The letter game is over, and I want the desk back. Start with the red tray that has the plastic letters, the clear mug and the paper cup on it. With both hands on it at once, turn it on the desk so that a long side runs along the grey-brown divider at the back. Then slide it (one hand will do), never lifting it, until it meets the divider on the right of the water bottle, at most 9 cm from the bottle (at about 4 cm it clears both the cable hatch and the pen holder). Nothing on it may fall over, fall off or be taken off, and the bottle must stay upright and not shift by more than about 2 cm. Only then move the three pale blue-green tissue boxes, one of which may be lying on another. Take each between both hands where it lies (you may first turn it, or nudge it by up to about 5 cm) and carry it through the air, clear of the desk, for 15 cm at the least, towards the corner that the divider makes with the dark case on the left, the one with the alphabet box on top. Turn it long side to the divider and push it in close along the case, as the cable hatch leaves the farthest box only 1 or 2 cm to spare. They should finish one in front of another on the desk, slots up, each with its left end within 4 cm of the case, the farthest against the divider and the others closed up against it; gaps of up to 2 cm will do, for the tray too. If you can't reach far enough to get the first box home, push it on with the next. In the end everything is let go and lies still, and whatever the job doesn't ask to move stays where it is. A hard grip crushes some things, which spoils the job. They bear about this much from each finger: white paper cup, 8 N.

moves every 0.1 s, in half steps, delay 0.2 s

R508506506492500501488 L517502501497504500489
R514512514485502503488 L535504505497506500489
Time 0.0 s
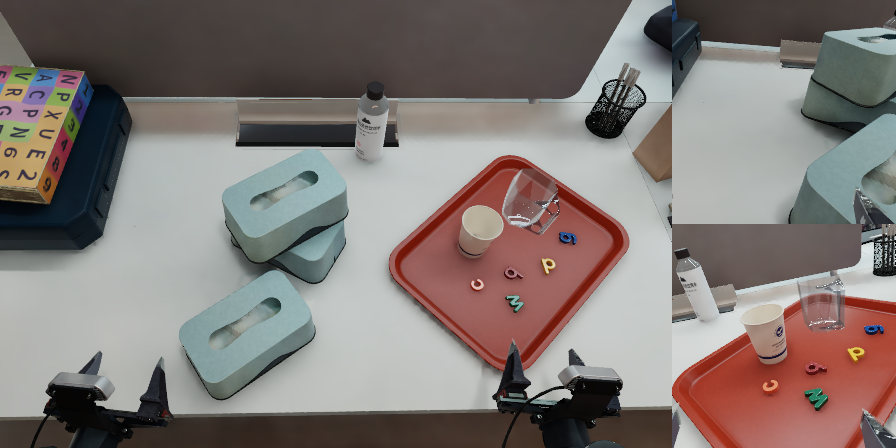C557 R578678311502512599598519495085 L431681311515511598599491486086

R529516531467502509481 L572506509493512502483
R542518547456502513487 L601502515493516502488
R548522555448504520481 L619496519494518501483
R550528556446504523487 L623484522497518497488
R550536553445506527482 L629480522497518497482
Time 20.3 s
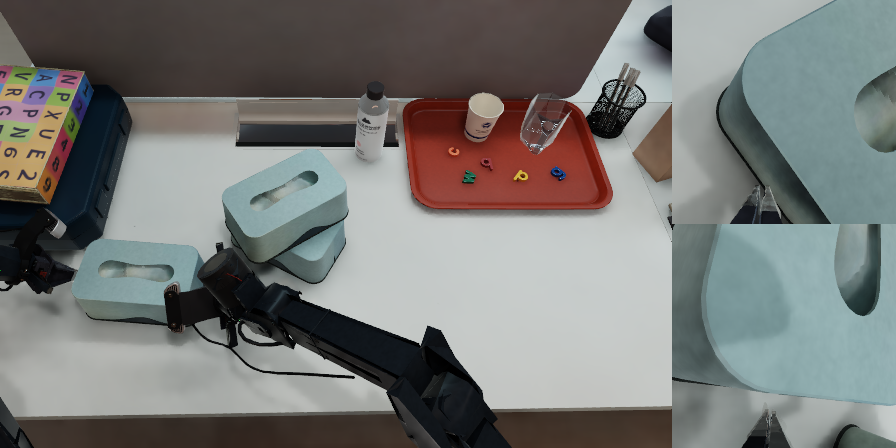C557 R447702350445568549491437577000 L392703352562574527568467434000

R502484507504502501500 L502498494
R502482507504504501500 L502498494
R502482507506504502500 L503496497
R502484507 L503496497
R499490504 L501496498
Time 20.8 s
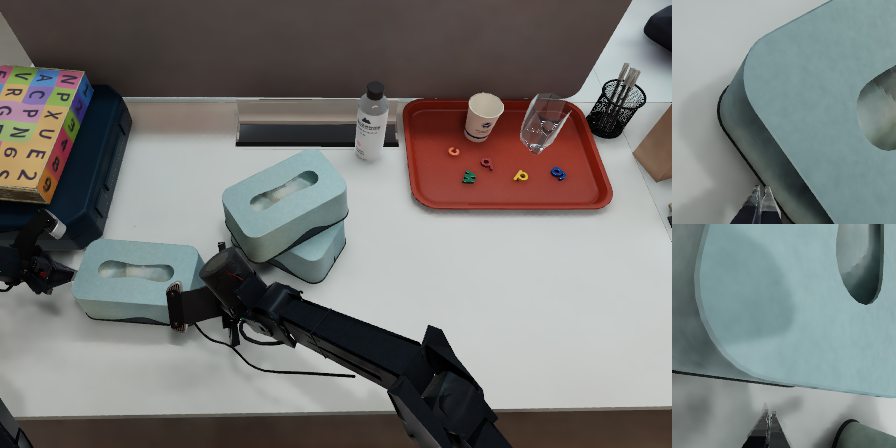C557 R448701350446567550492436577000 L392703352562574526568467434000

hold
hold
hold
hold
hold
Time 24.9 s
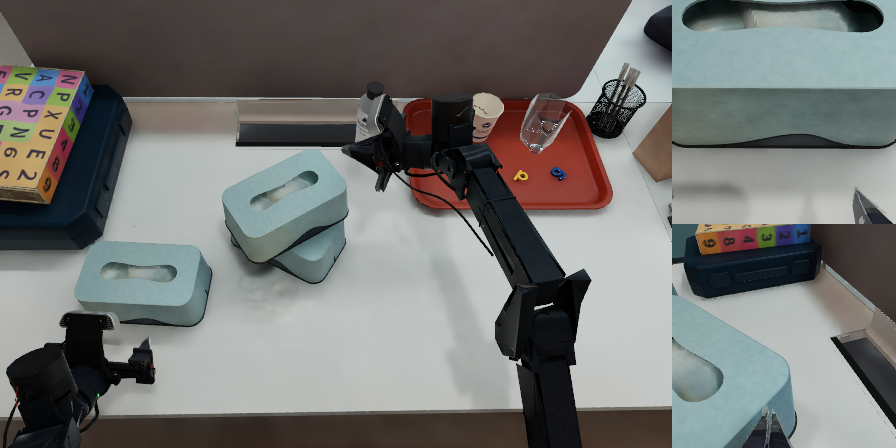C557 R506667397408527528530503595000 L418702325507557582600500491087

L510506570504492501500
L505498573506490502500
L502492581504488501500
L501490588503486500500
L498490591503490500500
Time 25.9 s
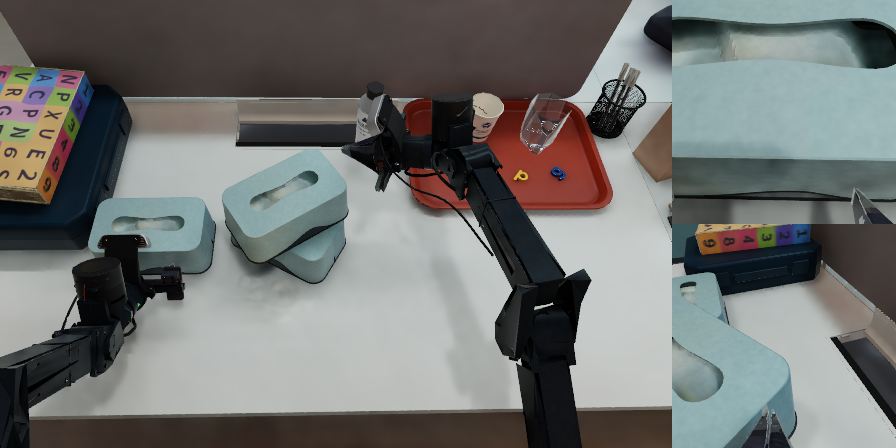C557 R506667397408527528530503595000 L420705363499556583600501501087

L501498585
L501498585
L501496585
L499496584
L499496584
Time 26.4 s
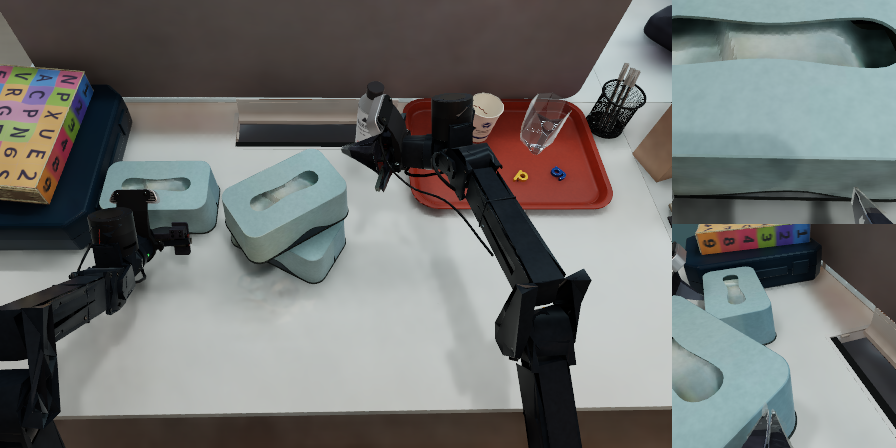C557 R506667397408527528530503595000 L420705385499556583600501500087

L501496585
L502496584
L502496584
L501498578
L501498572
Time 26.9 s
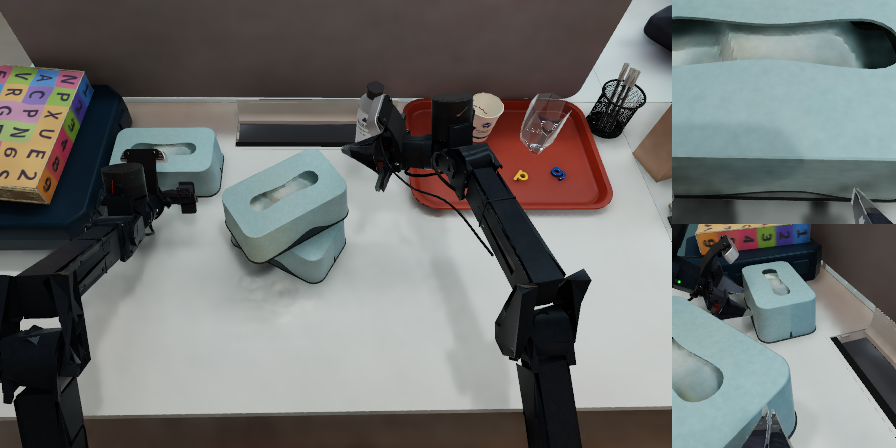C557 R506667397408527528530503595000 L419705409499556583600501500087

L500498557
L500498544
L501498534
L500496526
L501494508
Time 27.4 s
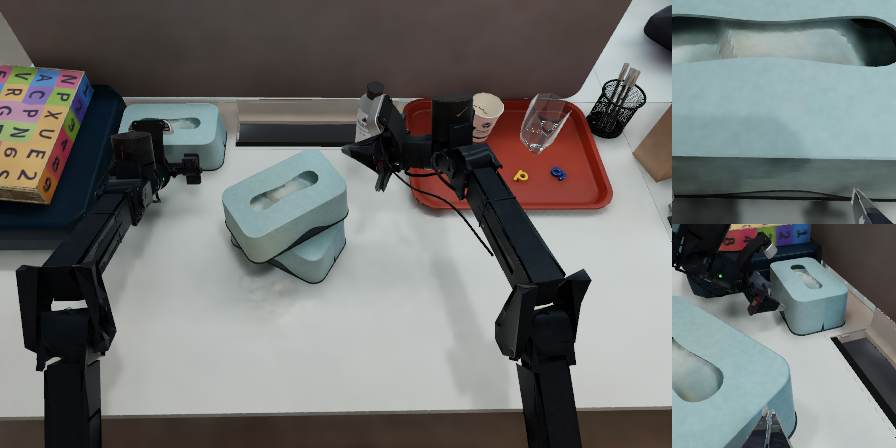C557 R506667397408527528530503595000 L419706421499556583600501500087

L503492497
L502486476
L500476459
L501460467507500501500
L501458480510500500500
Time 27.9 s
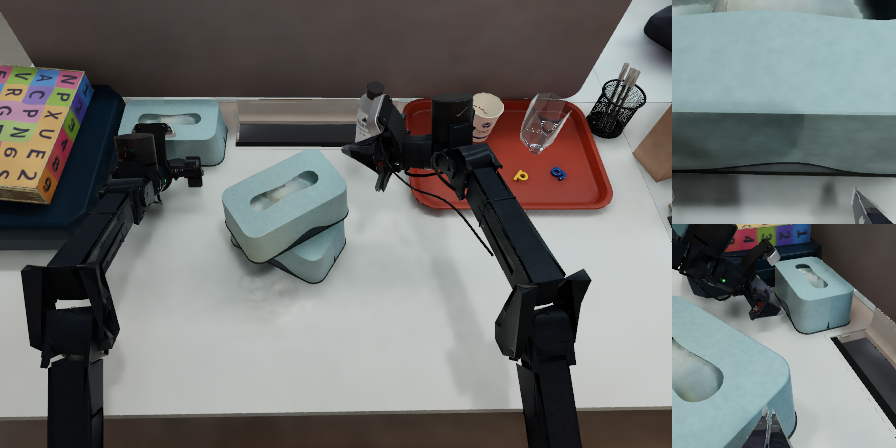C557 R506667397408527528530503595000 L419709417499560580600501500087

L500470490507500501500
L500480497
L499480502
L500480503
L500480503
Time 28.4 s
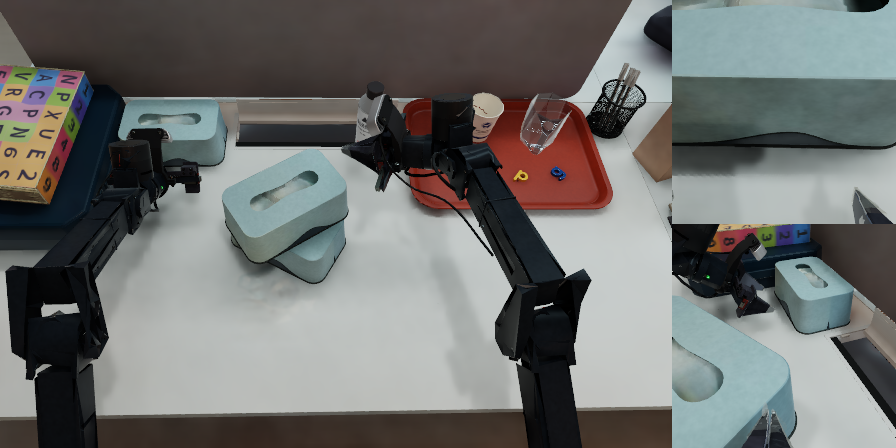C557 R506667397408527528530503595000 L420705414499558582600501500087

L500484503
L500492500
L500496500
hold
hold
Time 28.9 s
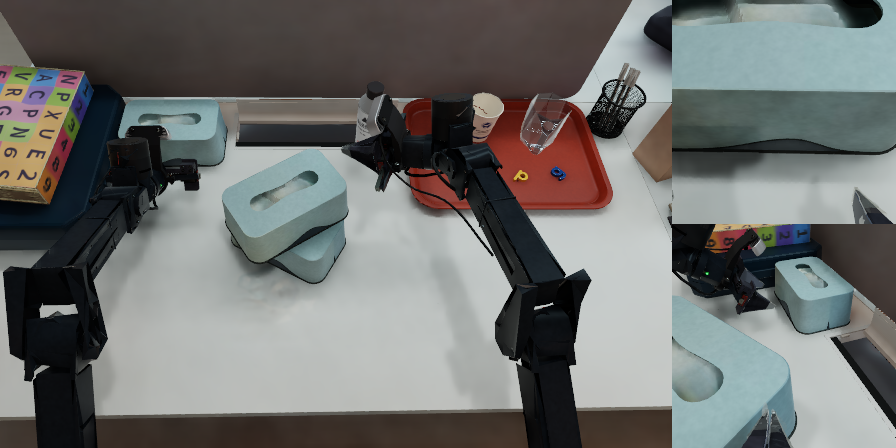C557 R506667397408527528530503595000 L420703414499556583600501500087

hold
L501492483498506506477
L505484465498512512477
L515464430499526527465
L525448402498540537476
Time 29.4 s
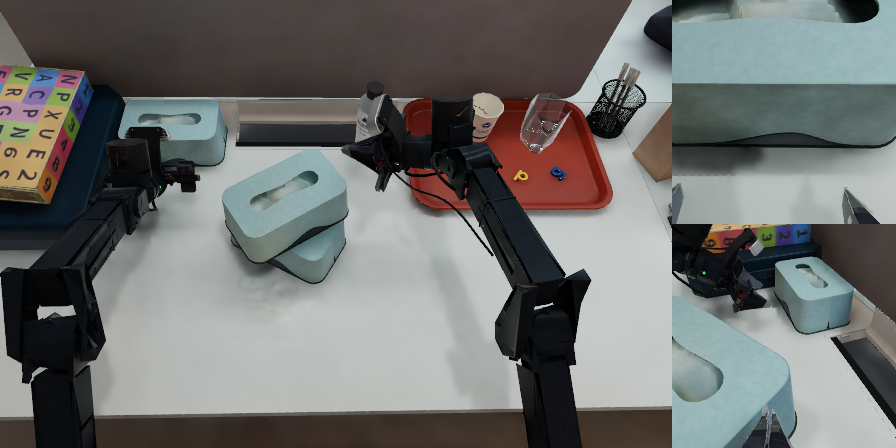C557 R506667397408527528530503595000 L420702411499557582600504498066

L540436391499548546465
L554436389499552548476
L568442393499554548470
L577446395498554550480
L586450403498554550494
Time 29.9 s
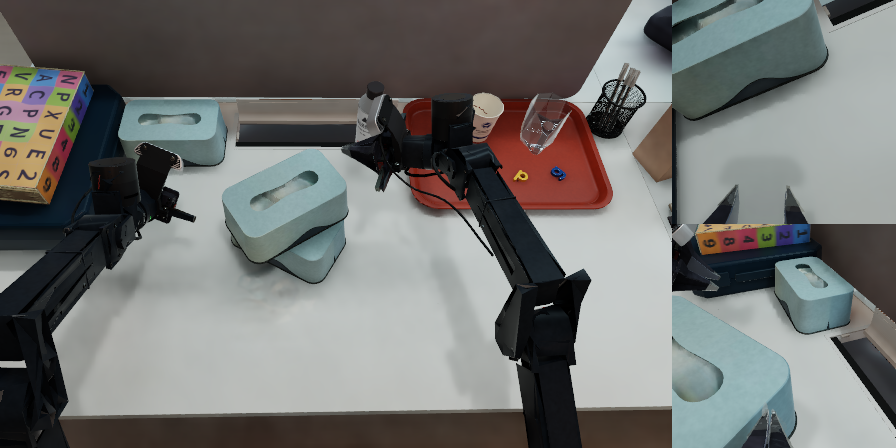C557 R506667397408527528530503595000 L430684382510559580583539461003

L593450408498552550500
L591460422498548547500
L590468434498544544500
L561484457496530533500
L536492475498520522500
